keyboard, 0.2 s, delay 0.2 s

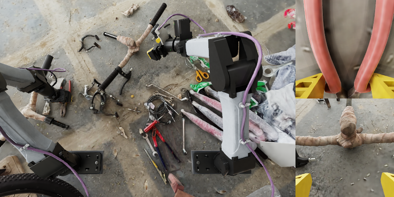R 30 651 442, -72 60 36, 52 11 85, 78. L -454 784 204, 1 100 -4, 100 -1 4, 48. Camera 799, 0 97 26, 100 0 0

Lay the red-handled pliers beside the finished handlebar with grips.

R> f1 L> x45
